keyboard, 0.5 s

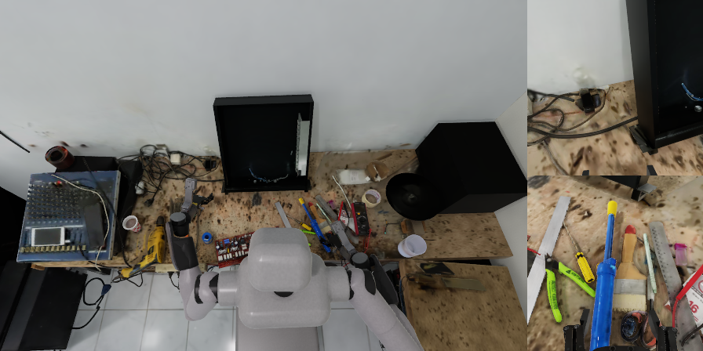R 289 1275 395, -30 68 67, 89 -4 45, 70. L -309 1186 570, 16 59 79, 98 3 -22, 70. Camera 1345, -1 87 49, 100 2 0

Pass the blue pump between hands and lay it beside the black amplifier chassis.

R> a13 f4 s16 k1 e2 j2
